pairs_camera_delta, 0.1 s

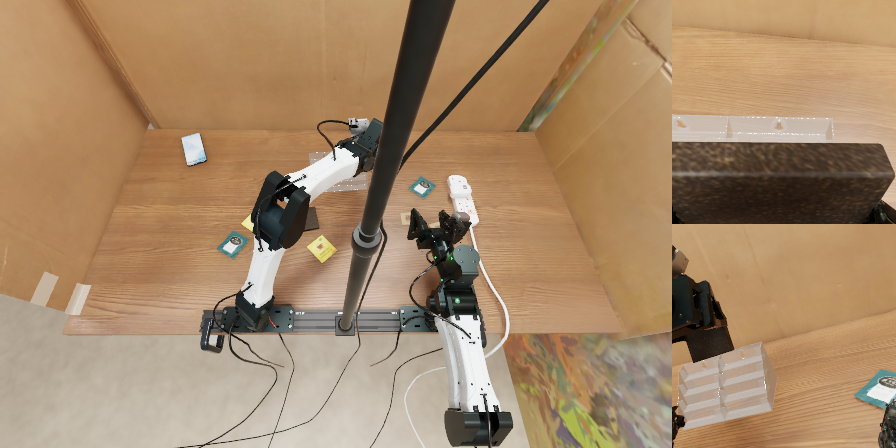R 251 -26 812, -16 -85 50, 92 5 38, 86. L 62 -229 935, -6 -35 93, 100 -9 3, 68. Camera 899, 1 -48 -88

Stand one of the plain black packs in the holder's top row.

R: position x=+0 y=+0 z=+0 | L: position x=-7 y=-51 z=+22 rotation rx=+8.1 ry=-2.4 rz=+0.8 grip=-10
